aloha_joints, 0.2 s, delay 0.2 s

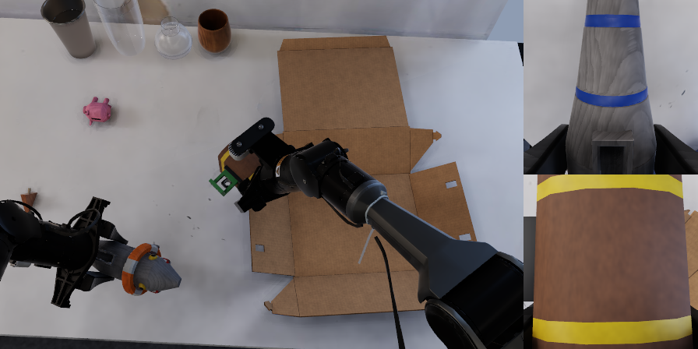R joints 31 109 -78 8 37 -13, 354 8 106, 31 33 -89, 71 -70 -1, 71. L joints 7 70 -35 -30 58 -47, 199 246 107, 14 -37 -92, 94 -25 25, 54. Camera -3 3 857, 44 1 -90, 5 -100 2
[0.126, 1.225, -0.610, -0.528, 1.005, -0.819, 0.54, 0.542, 1.895, -1.367, 0.146, 0.648, -0.227, 0.71]

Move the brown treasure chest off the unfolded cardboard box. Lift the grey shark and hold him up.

[0.296, 1.124, -0.573, -0.606, 1.137, -0.702, 0.38, 0.628, 2.076, -1.635, 0.067, 0.712, -0.077, 0.59]
